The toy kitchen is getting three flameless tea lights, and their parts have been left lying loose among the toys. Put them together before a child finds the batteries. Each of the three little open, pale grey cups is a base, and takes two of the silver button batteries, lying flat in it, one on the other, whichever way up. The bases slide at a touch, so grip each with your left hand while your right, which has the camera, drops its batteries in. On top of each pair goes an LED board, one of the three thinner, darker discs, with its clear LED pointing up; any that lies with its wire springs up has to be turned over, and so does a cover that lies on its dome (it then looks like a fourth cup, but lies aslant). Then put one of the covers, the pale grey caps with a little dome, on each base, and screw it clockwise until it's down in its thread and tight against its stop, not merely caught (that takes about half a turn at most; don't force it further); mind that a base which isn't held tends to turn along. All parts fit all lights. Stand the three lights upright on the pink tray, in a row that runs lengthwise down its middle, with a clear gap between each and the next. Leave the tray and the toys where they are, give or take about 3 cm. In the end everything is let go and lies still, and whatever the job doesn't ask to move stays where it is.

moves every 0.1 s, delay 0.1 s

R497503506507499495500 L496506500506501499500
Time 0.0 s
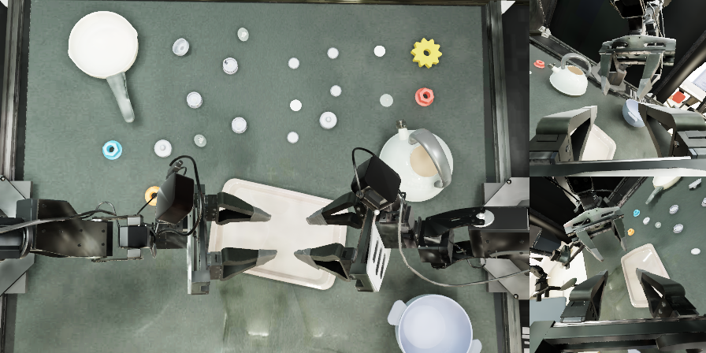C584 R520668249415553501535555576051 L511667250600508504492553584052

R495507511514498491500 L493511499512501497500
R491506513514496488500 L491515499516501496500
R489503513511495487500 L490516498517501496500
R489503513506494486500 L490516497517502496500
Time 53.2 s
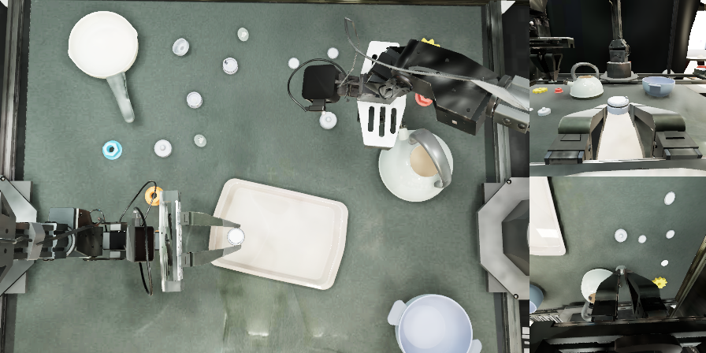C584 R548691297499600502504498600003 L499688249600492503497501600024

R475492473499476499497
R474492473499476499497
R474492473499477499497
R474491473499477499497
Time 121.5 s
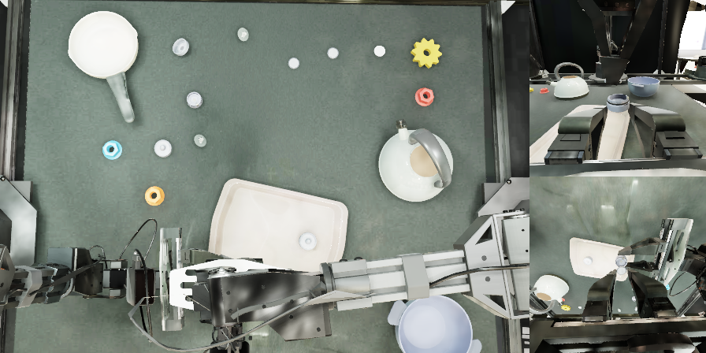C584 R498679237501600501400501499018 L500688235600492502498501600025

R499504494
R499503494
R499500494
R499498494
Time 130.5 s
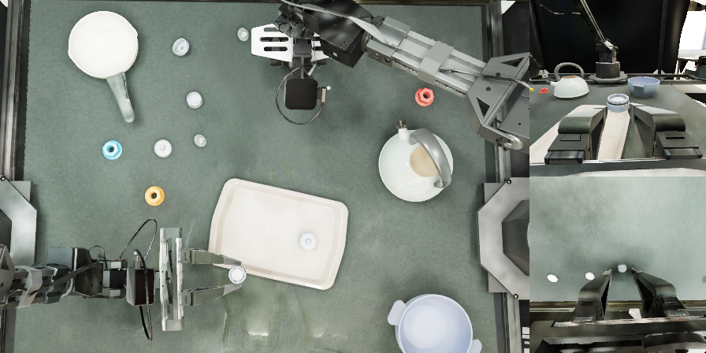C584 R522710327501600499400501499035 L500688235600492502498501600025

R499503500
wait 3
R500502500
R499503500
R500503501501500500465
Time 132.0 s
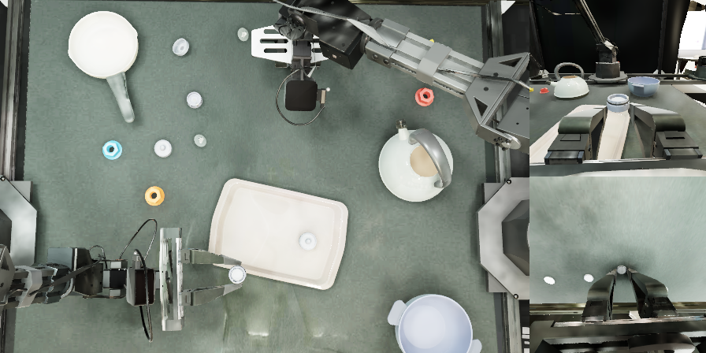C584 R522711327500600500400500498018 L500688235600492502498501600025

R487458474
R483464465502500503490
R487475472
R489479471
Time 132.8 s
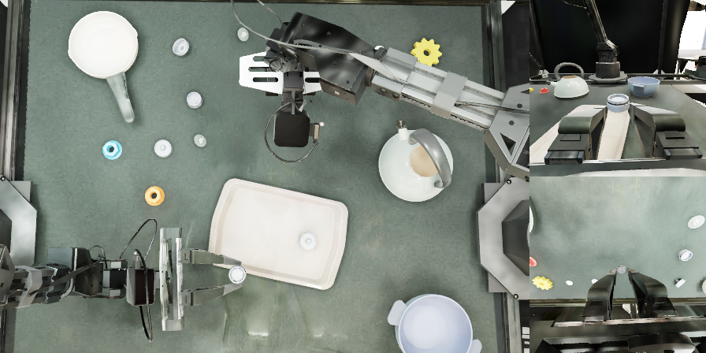C584 R518696309501600500400501499018 L500688235600492502498501600025

R490481466
R489479461
R490483468
R491483468
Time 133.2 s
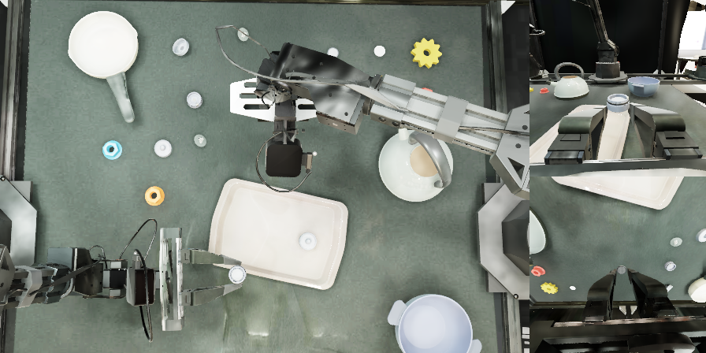C584 R515692298501600500400501499018 L500688235600492502498501600025

R491482466
R489479461
R490482467
R489482467
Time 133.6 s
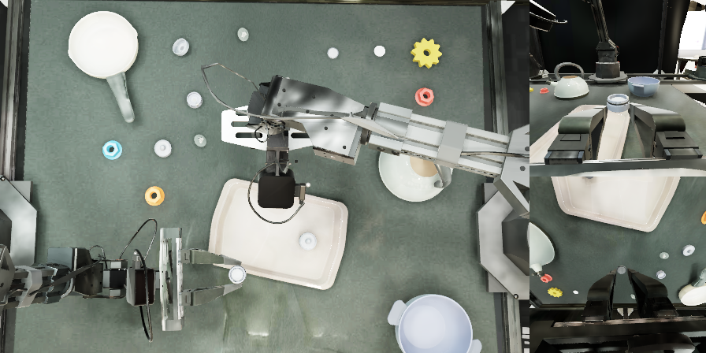C584 R512689287502600500400502499018 L500688235600492502498501600025

R487479466
R486476462500500503490
R487478468500499503490
R487478468500499503490
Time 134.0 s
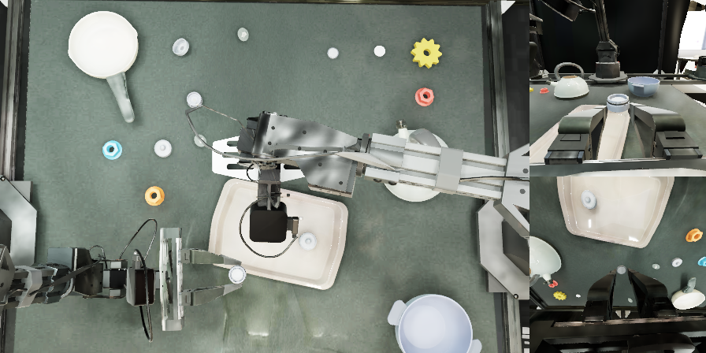C584 R510687278503600500400503500018 L500688235600492502498501600025

R487478466500500503490
R486477461500501503490
R488481468500500503490
R488483467
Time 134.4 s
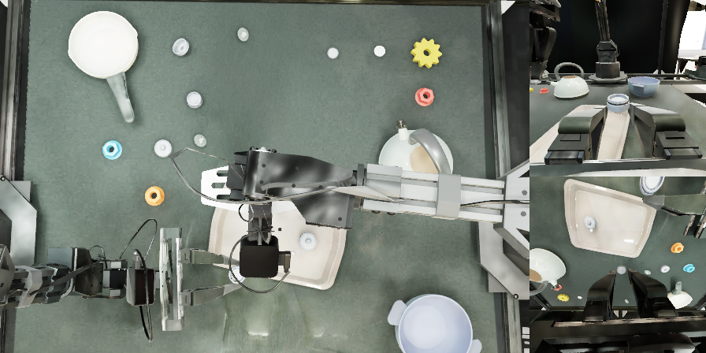C584 R507681266502600500400502499018 L500688235600492502498501600025

R487483466
R486482460
R490486466
R490486467
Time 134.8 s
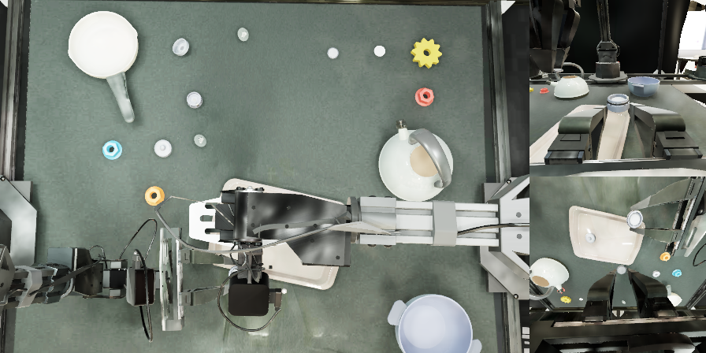C584 R504677255501600501400501500018 L500688235600492502498501600025

R488485465
R487484461
R490487467
R492498471
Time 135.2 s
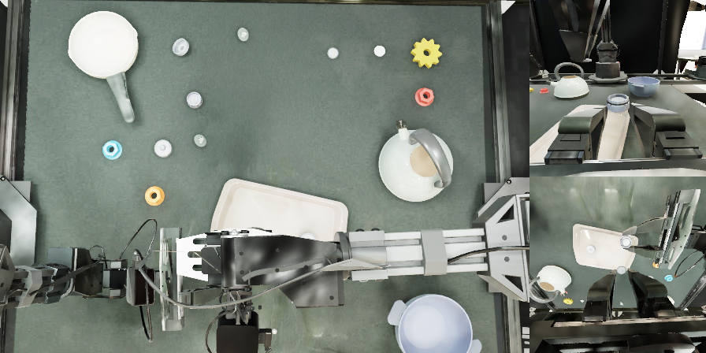C584 R501673246501600501400501500018 L500688235600492502498501600025

R492506477
R492509478
R493504484
R495505489
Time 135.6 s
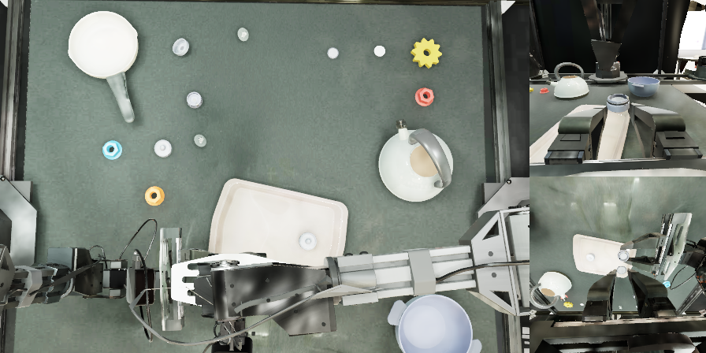C584 R499676238502600501400502499018 L500688235600492502498501600025

R496506494
R497508495
R499509495
R500508496
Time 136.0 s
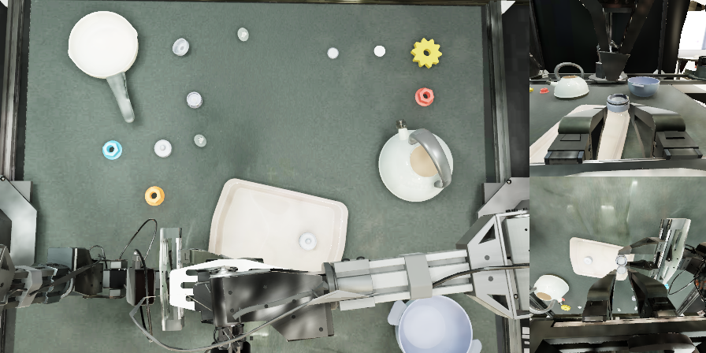C584 R498678237500600501400500499018 L500688235600492502498501600025

R500508495
R500507495
R500507495
R499504496
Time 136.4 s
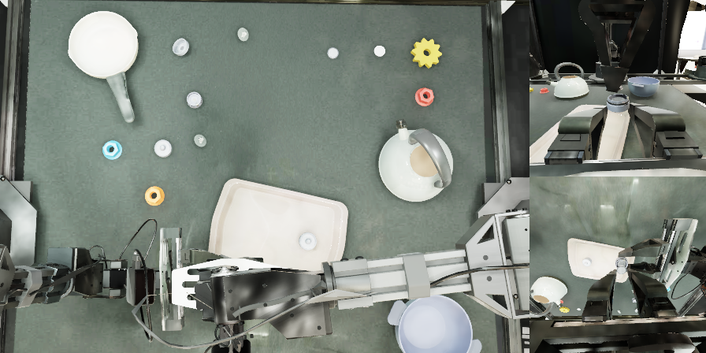C584 R498681237500600501400500499018 L500688235600492502498501600025

R500501496
R499500496
R499499496
R499499495
R499499495
R499498496
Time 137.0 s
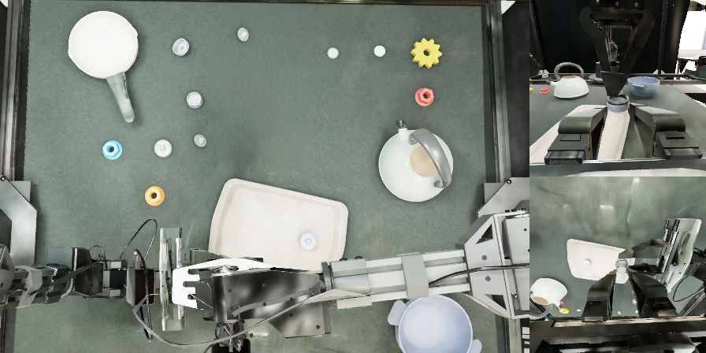C584 R498682237500600501400500499018 L500688235600492502498501600025

R500499496
R499500498
R499498499
hold
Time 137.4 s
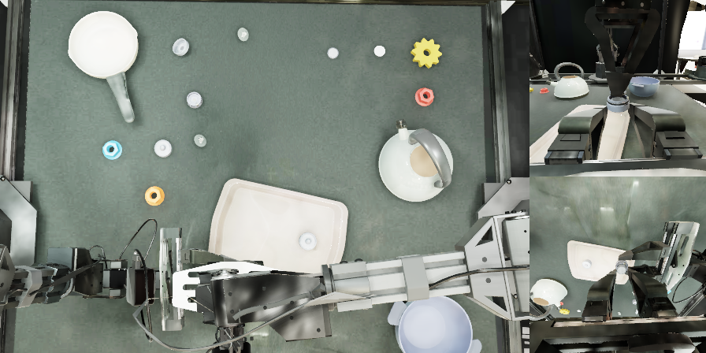C584 R498682236500600500400500499018 L500688235600492502498501600025

hold
R499499500500500501514
R500499500500500501509
R500499500500500500507
hold
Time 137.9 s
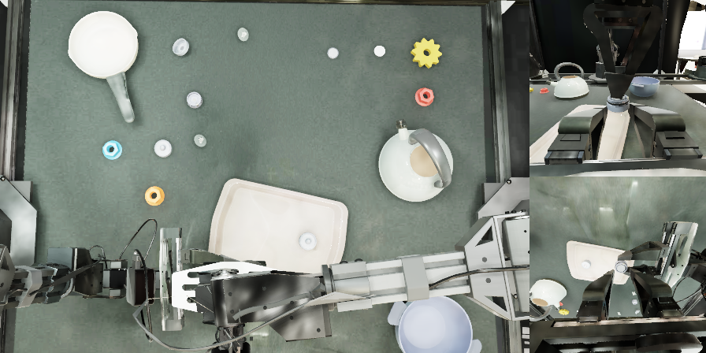C584 R498682236500600500400500499026 L500688235600492502498501600025

hold
hold
R502483504500501500500
R504469507499503500500
R509474519498511501500
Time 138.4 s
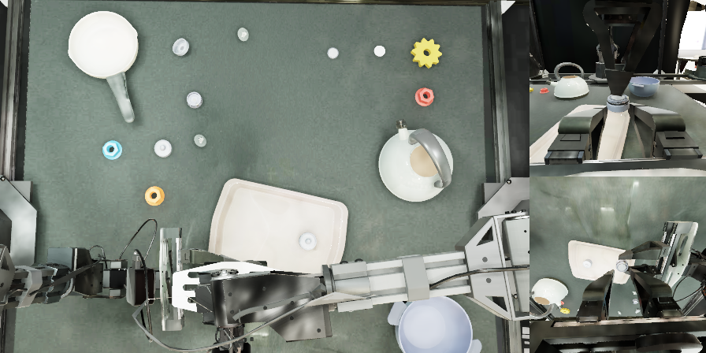C584 R499681236501600500400501500026 L500688235600492502498501600025

R514484530497518502500
R518497541497523502500
R520504544497524501500
R514504530498516501500
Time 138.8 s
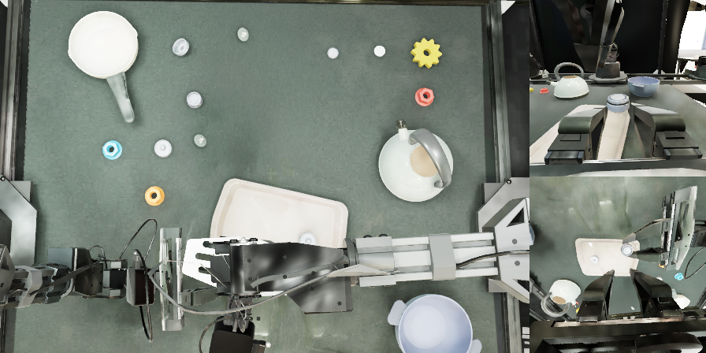C584 R503677244500600497402500520026 L500688235600492502498501600025

R512505529498516501505
R513508531497519501505
R510510537497522502505
R506512542497524502500
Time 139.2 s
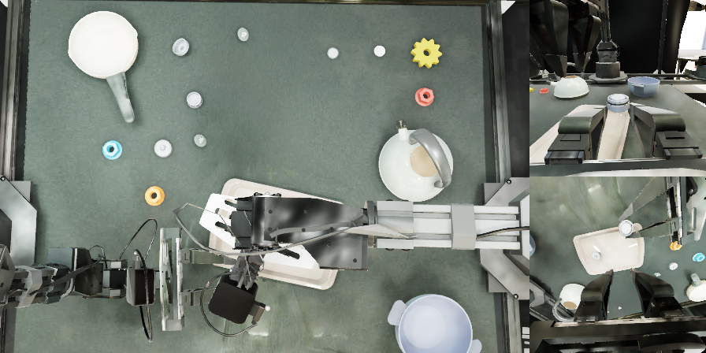C584 R507679254497600495409500540031 L500688235600492502498501600025

R497513541498523502500
R491514538497520502500
R489515532498516501500
R482517530498515501500
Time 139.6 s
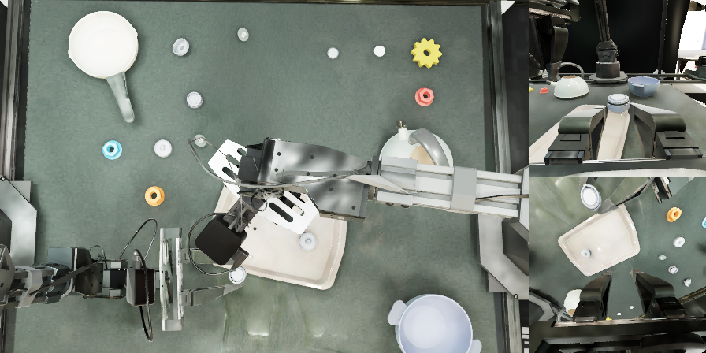C584 R507683266493600493422499563032 L500688235600492502498501600025

R475517529498515501500
R471517530498516502500
R471518531499516502505
R470517531499516502505
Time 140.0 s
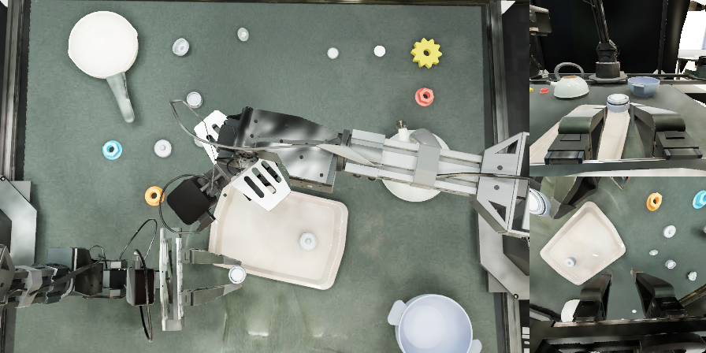C584 R498689274490599492435499576033 L500688235600492502498501600025

R470517531499516502500
R471517531499516502500
R473515529499515502500
R478512526499513502500
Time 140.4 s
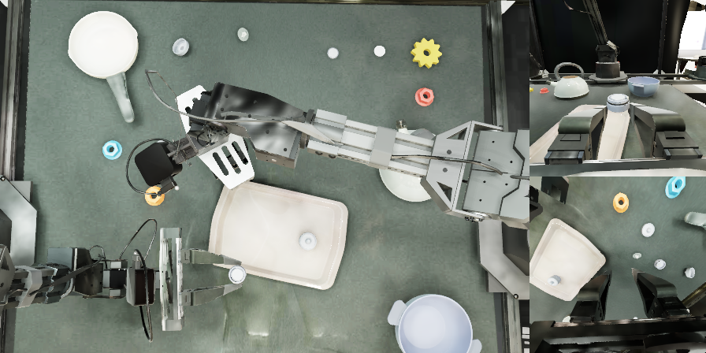C584 R488695283487599493450499587036 L500688235600492502498501600025

R482510522499510502500
R488506516500507501500
R493507511500504501500
R497509509
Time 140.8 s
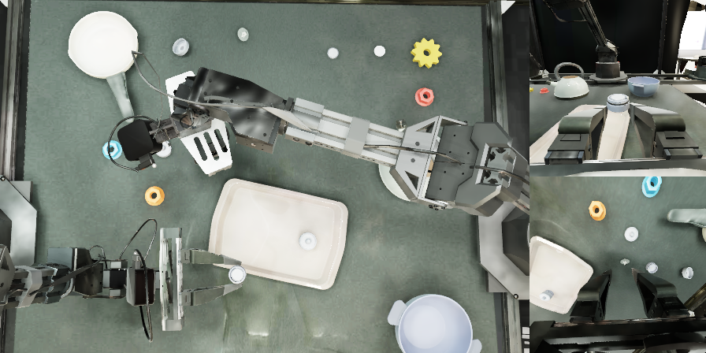C584 R482699288485599494460500592036 L500688235600492502498501600025

R498510508
R498510507
R499509508
R500510508500502500500
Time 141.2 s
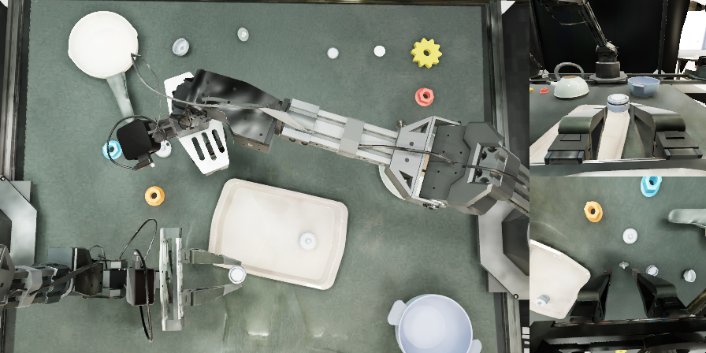C584 R481702289485599494460499592036 L500688235600492502498501600025

R499509507
R499509508
R499505508
R500501508
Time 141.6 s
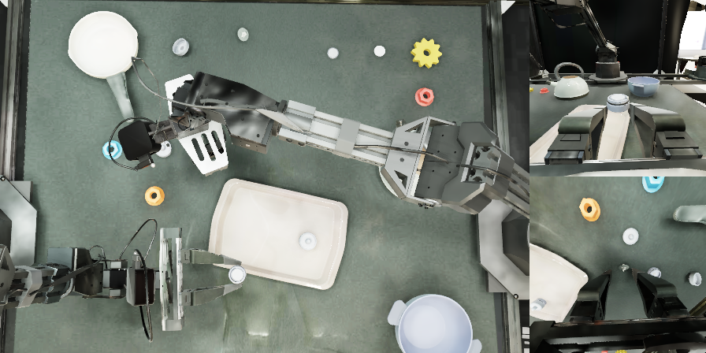C584 R481705289486599494461500592036 L500688235600492502498501600025

R499498507
R500499507
R500498507
R500499506
R500499506
R500499504
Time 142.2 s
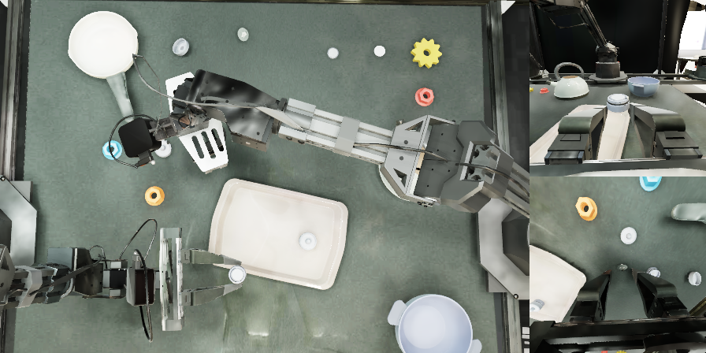C584 R481705290485599494462500592036 L500688235600492502498501600025

hold
hold
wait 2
R500503499
R500506498
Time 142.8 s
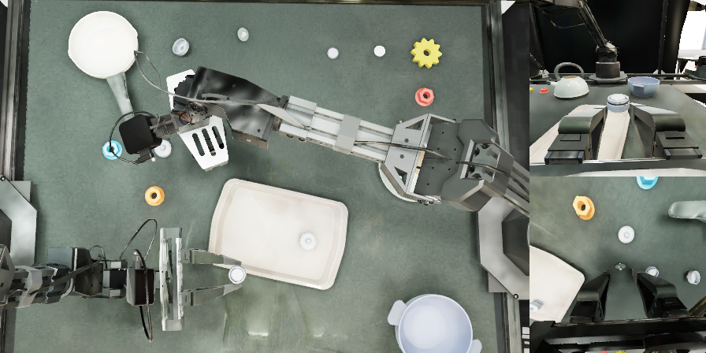C584 R481705291485599494462499593036 L500688235600492502498501600025

R500507498
R502510497
R503512498
R504513497
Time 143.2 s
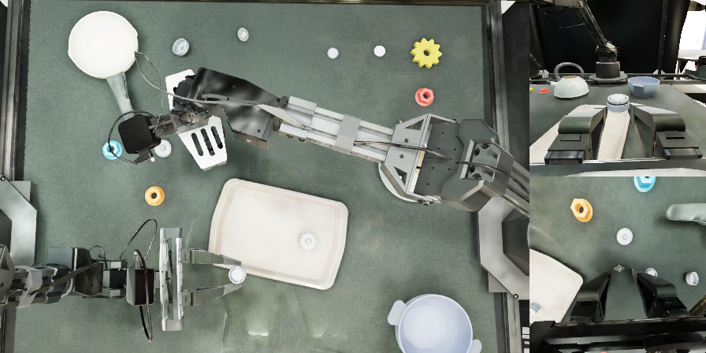C584 R480706291483598495462498593036 L500688235600492502498501600025

R504513497
R504514497
R504514496
R504514497
